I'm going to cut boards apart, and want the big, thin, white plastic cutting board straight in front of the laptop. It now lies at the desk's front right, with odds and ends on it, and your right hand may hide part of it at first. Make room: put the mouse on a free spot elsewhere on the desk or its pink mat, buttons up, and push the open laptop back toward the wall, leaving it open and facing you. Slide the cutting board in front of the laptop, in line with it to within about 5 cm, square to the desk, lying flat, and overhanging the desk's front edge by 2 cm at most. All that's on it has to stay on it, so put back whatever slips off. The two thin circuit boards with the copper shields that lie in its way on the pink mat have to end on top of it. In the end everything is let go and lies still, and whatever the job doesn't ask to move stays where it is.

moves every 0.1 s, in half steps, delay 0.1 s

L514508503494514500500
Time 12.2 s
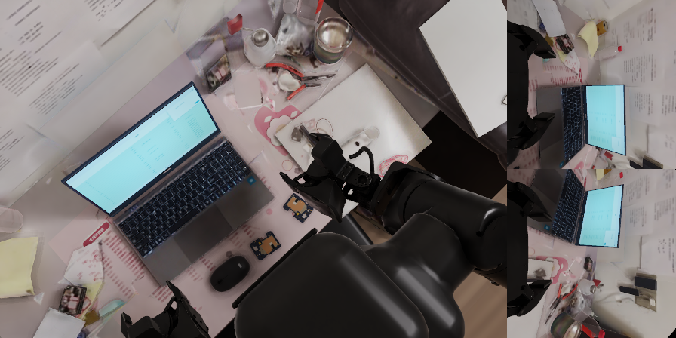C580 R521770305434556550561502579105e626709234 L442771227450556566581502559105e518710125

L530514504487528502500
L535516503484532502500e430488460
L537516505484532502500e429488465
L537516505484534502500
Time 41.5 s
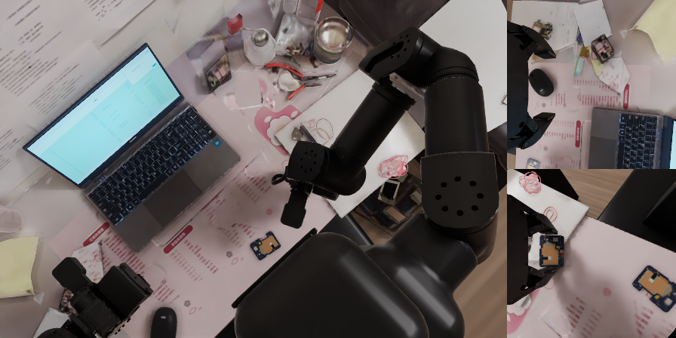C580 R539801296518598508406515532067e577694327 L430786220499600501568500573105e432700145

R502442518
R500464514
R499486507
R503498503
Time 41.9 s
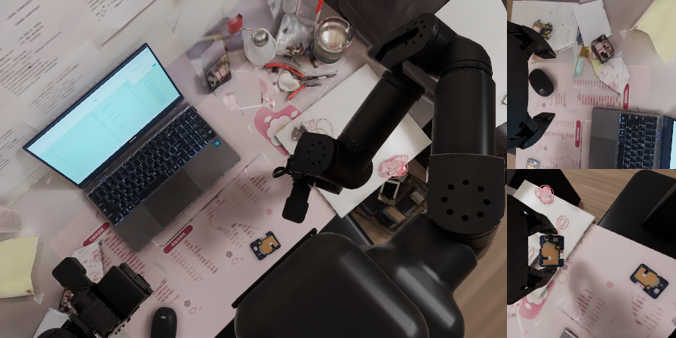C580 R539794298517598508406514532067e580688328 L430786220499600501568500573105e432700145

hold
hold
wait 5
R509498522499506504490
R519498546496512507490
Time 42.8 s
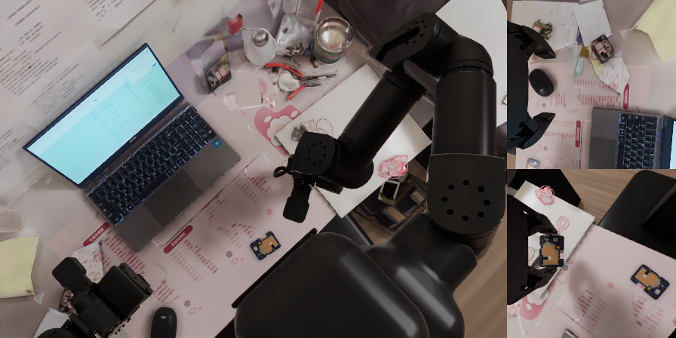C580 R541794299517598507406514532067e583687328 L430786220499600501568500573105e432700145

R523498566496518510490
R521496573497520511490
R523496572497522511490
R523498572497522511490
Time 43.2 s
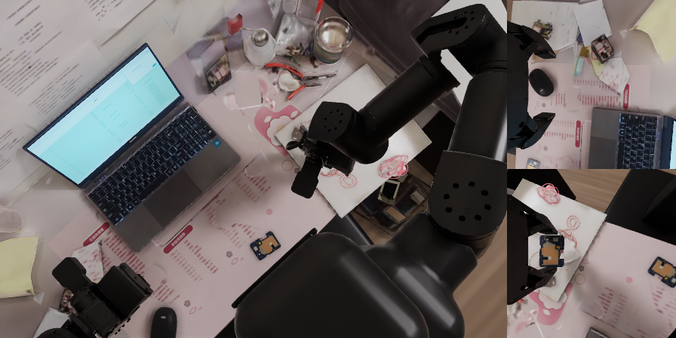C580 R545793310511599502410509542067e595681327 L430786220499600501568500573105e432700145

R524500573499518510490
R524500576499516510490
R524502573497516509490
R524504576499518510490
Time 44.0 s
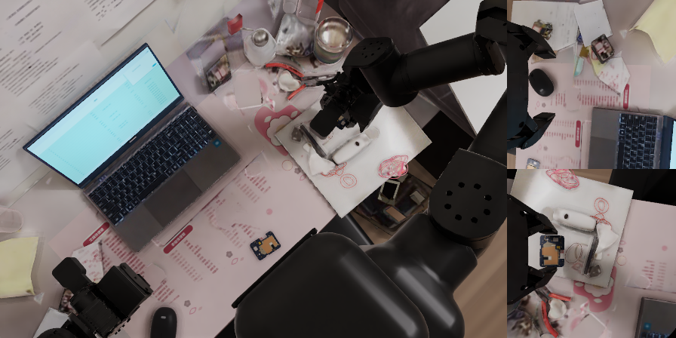C580 R556797338497600496423500563067e608675323 L430786220499600501568500573105e432700145

R509536522
R504532507
R500524497
R500518497
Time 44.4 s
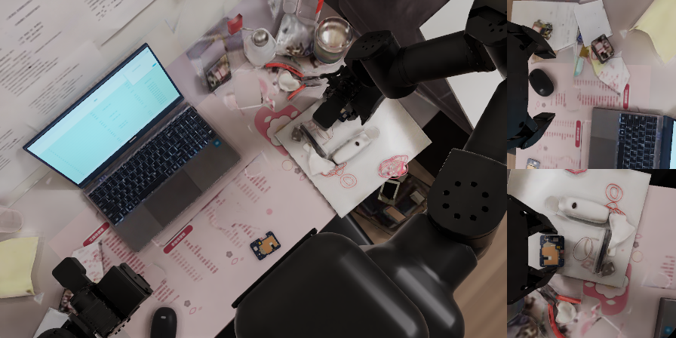C580 R557803342497600496423500564067e605678324 L430786220499600501568500573105e432700145

R500510497500500500516e500512497
R500506497500500500516e504510496
R499502499500500500513
hold
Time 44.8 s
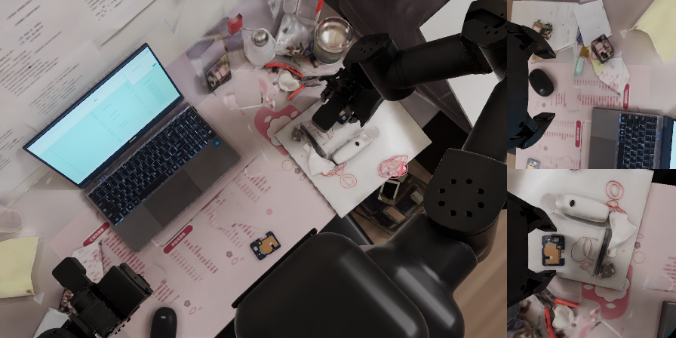C580 R557804341497600496422500563082e605679323 L430786220499600501568500573105e432700145

hold
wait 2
R499464501
R499428501
R492446506
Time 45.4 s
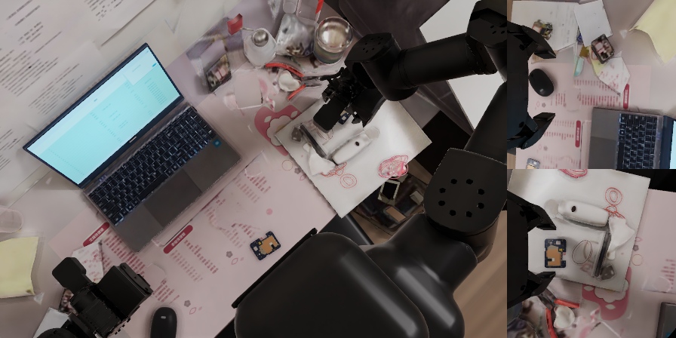C580 R558800340498600495423502563082e607678323 L430786220499600501568500573105e432700145

R490480504
R496496499
hold
hold
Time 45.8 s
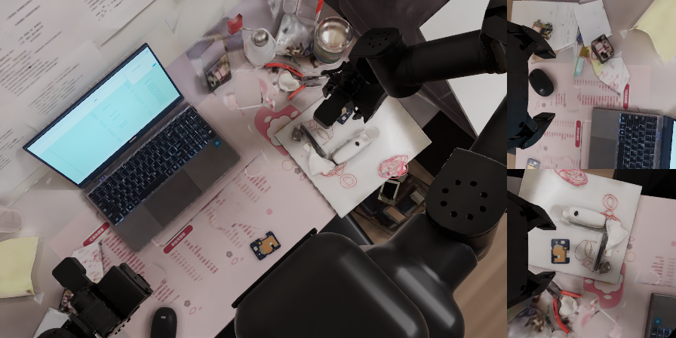C580 R557795341497600496423500563082e610675321 L430786220499600501568500573105e432700145

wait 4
R487500476500502500500
R474502452500504500500
R462502433497504503500
R462502427496504502500
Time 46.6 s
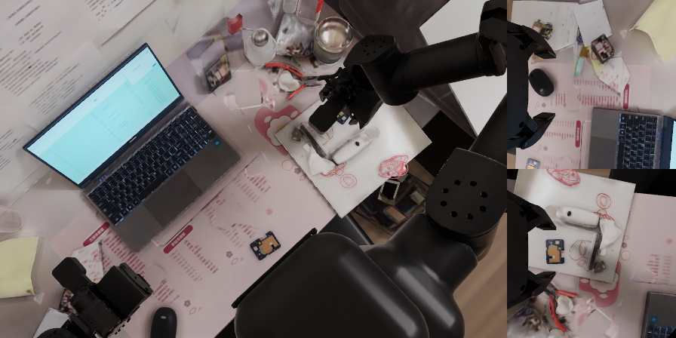C580 R554795336497600497424499565082e609675322 L430786220499600501568500573105e432700145

R463502429497504500495
R462502430499504501495
R462500430499504501495
R462500430497504500500
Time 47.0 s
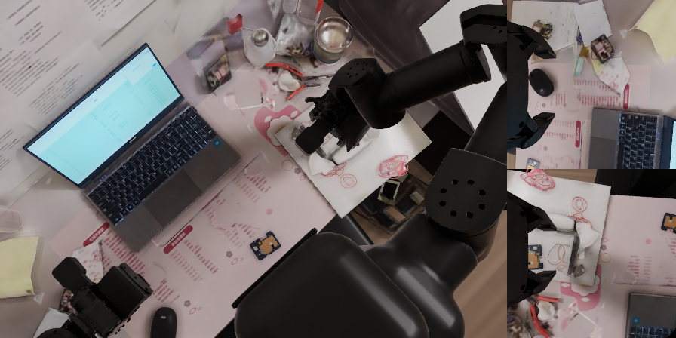C580 R546795321496600497428500569078e605678323 L430786220499600501568500573105e432700145

R462500430496502502500
R460500432497502503500e475534503
R463500431499504501500e472540501
R462502427499506501500
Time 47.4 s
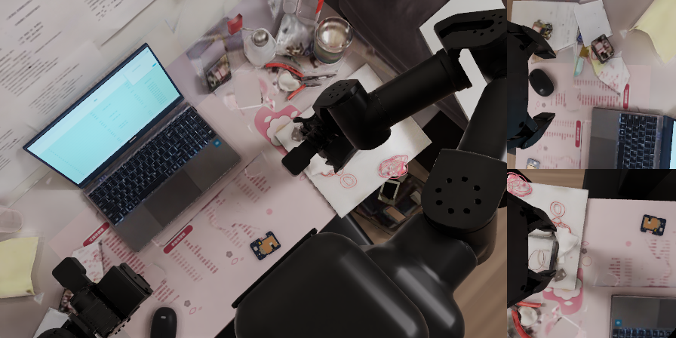C580 R539795309496600496430500572077e599684325 L430786220499600501568500573105e432700145

R462502427497504503494
R460500429496504502494
R462500430497504500494
R459500430499504501500
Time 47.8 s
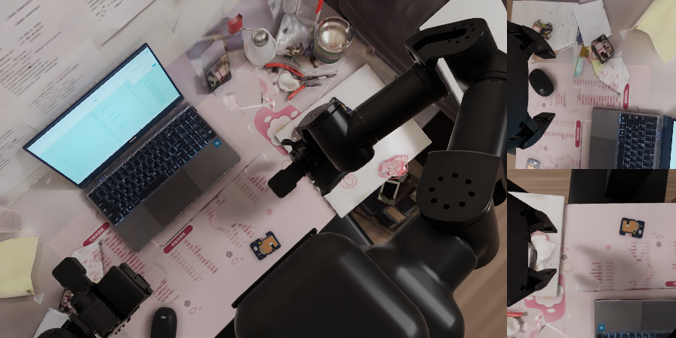C580 R533795297496600496433500575072e593691324 L430786220499600501568500573105e432700145

R460500429497504503500
R462500427497504503500
R463500429499506501500
R462500427496506502500
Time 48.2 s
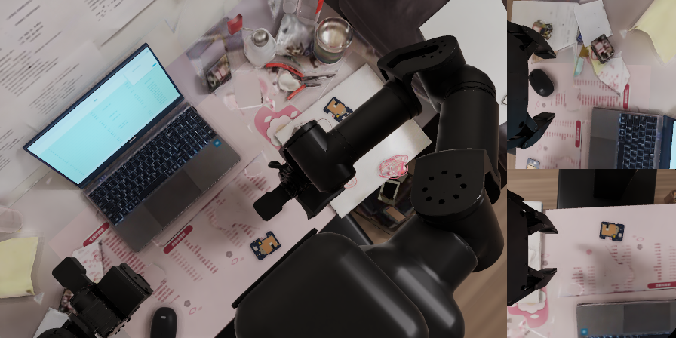C580 R525795283495600497436499577070e583704320 L430786220499600501568500573105e432700145

R462502427496506502500
R463502431497506500500
R464502427496506502500
R462500433497506503500
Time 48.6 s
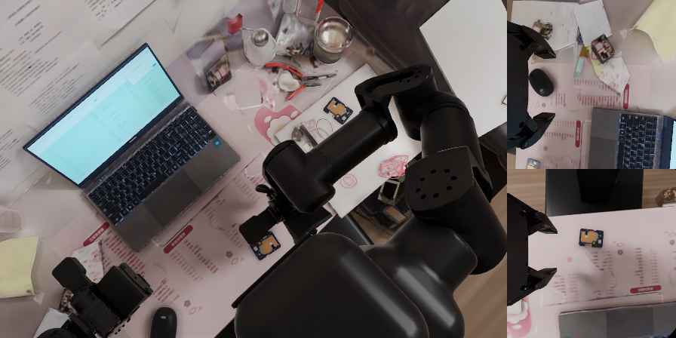C580 R518795269493600495440500580070e576714313 L430786220499600501568500573105e432700145

R475500462
R477500469e462508491
R475500465500504500500e460512487
R475502460
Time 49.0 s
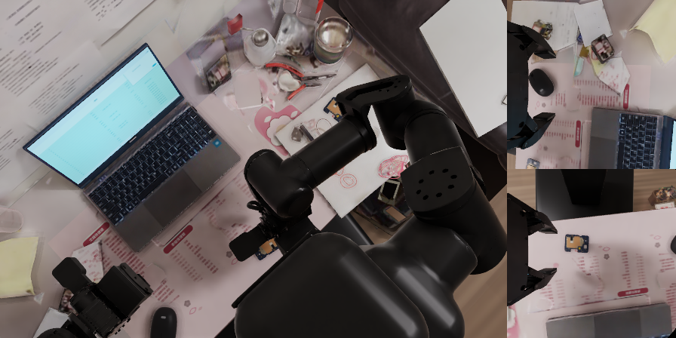C580 R514795262493600495441500581070e569718310 L430786220499600501568500573105e432700145

R485502478
R490500479499502499500
R488500478e475496501
R488500478499502501500e473492505
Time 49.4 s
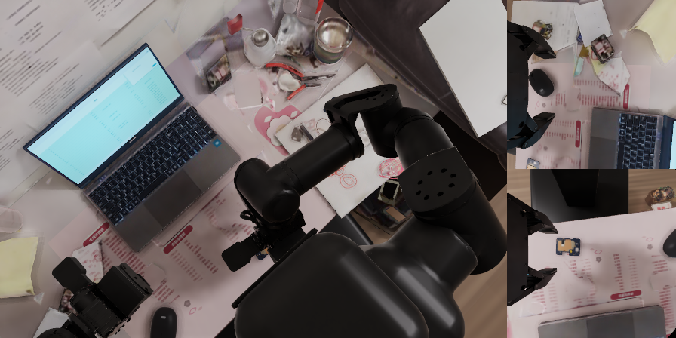C580 R511795256494600494443501582070e563720307 L430786220499600501568500573105e432700145

R490502487
R493502487
R493500485500502500500
R494500483e473484510
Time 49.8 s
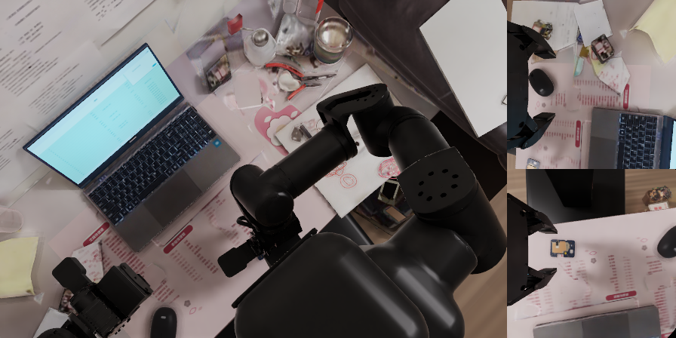C580 R509795254493600495444500583070e559719307 L430786220499600501568500573105e432700145

R494500483e466476518
R494502497
hold
hold
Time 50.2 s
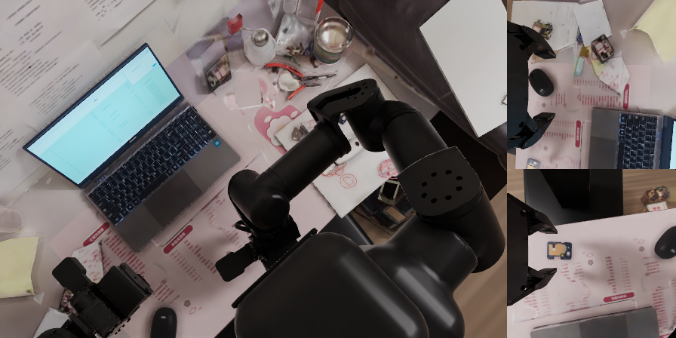C580 R508796252493600495444500583070e556717308 L430786220499600501568500573105e432700145

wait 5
R500530500
R501560499500502500500
R508552497
R510536496e487492505
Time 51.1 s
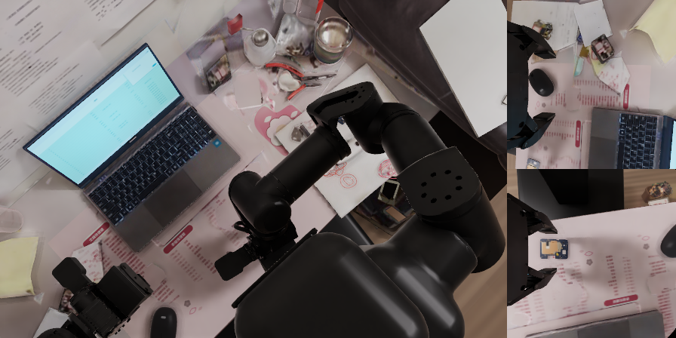C580 R508804252492600495445500583070e555718308 L430786220499600501568500573105e432700145

R503522497e483486509
R503516506
R503506503500500500489
R500500500500500500489
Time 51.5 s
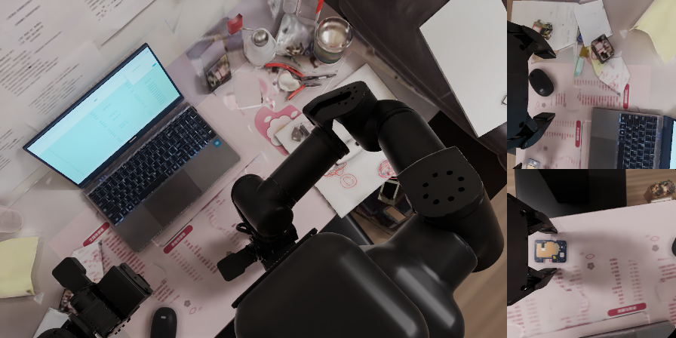C580 R508807252492600495445500583067e554717308 L430786220499600501568500573105e432700145

R500498500500500500474
R500498500500500500479
R502476504500500500476e493484516
R504456507499500499482e495476523
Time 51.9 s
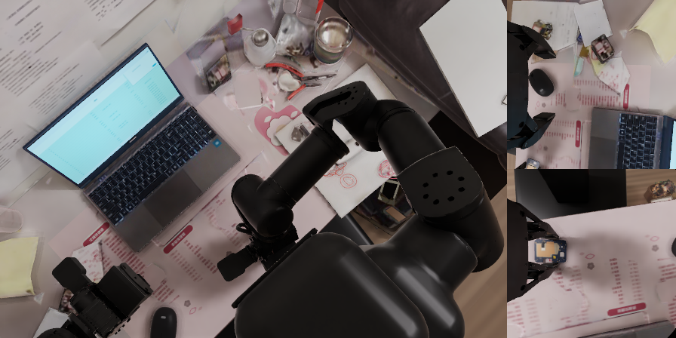C580 R509805251493600494445501583049e554716309 L430786220499600501568500573105e432700145

R506446523501500501482
R511444529501500501482
R506466520
R496488510
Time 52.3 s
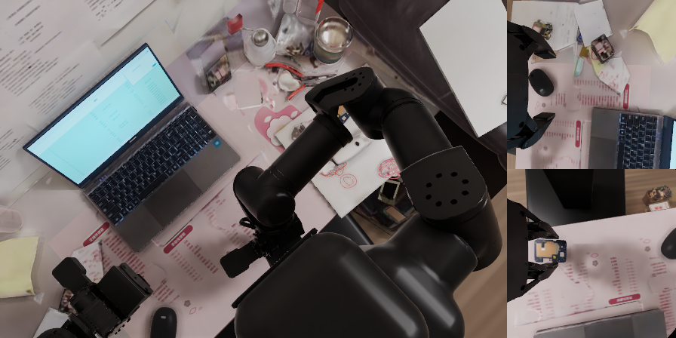C580 R511796255493600495445501583049e556712313 L430786220499600501568500573105e432700145

R499498504
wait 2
R516498527
R535496550
R537496554
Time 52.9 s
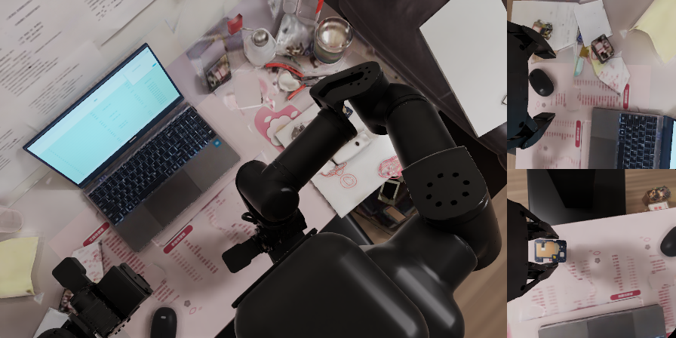C580 R513795260493600495445500583049e560709317 L430786220499600501568500573105e432700145

R539496551500498500490
R542496554e545452534
R544496556e543452533
R542496557501498499490
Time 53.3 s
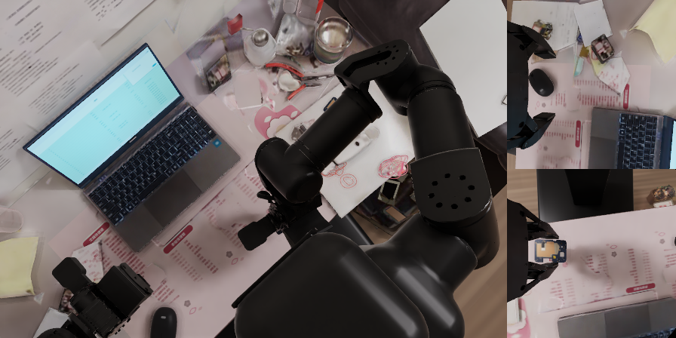C580 R520795269492600494444501583049e568702322 L430786220499600501568500573105e432700145

R544494558
R541494556501498499490
R542496554
R545496557
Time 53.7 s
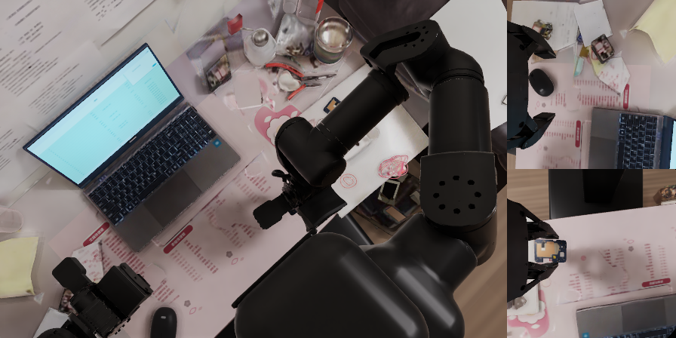C580 R529794282493600494442500582049e580692327 L430786220499600501568500573105e432700145

R545496554500498500490
R544496556
R546496556
R545496554
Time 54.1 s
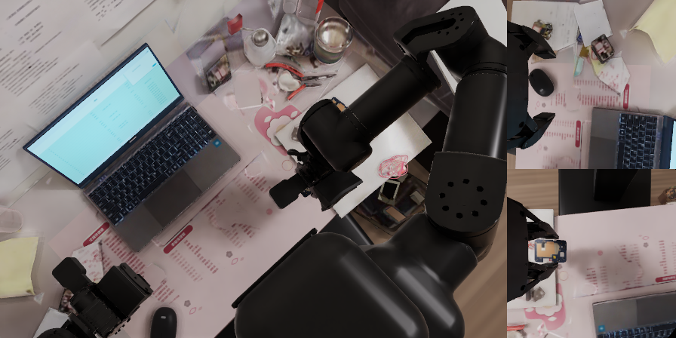C580 R537793293492600494441500581049e591683327 L430786220499600501568500573105e432700145

R544498553501498499490
R545498557
R545498554e560478477
R545500557e559482476
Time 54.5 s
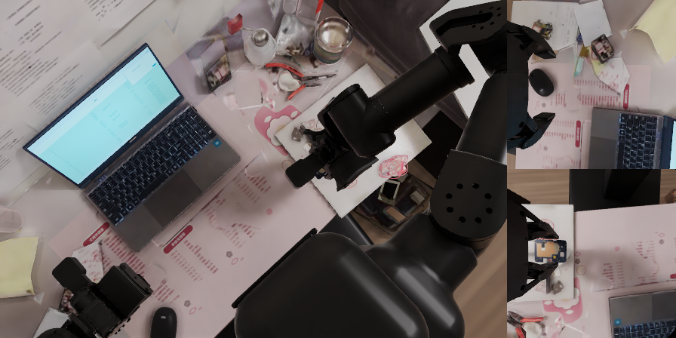C580 R544792303493600495440500580049e601678326 L430786220499600501568500573105e432700145

R546502556
R545502554500500500490
R545502554
R547504558
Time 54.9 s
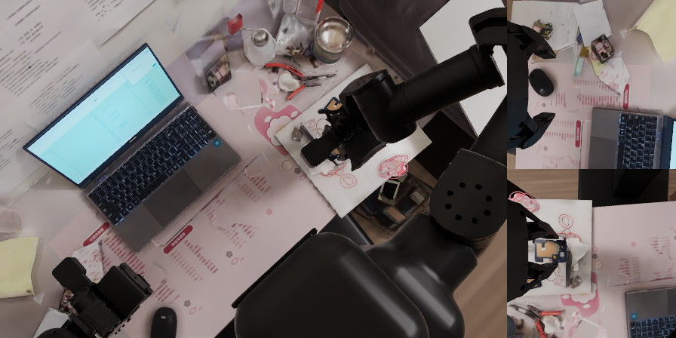C580 R553792315492600494439500579049e612673321 L430786220499600501568500573105e432700145

R545504557500500497490
R545504557
R545504560501500499490
R545504557
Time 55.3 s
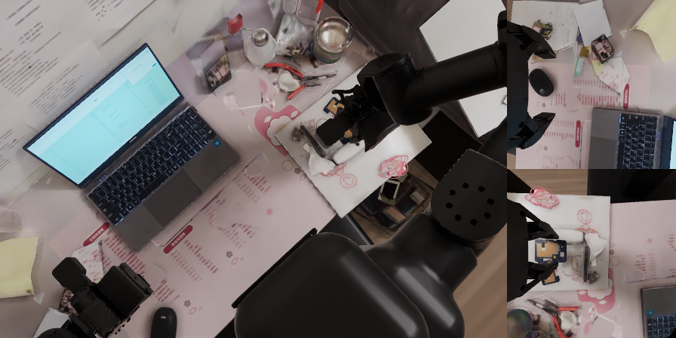C580 R561793327493600494438500579049e617671317 L430786220499600501568500573105e432700145

R546506556501500499490
R547506558
R545506557501500499490
R541522553
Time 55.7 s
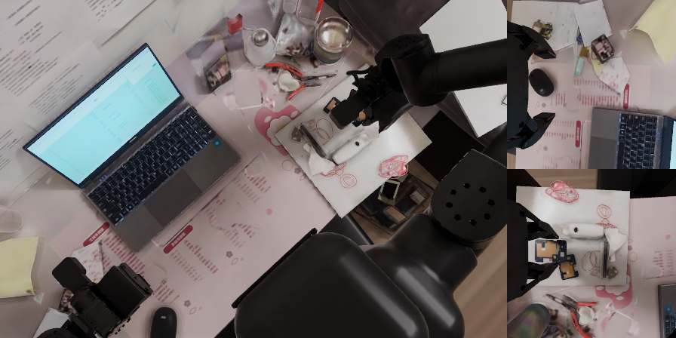C580 R570794338493600494438500578049e618671316 L430786220499600501568500573105e432700145

R539534549
R533534535
R522530515
R508530500
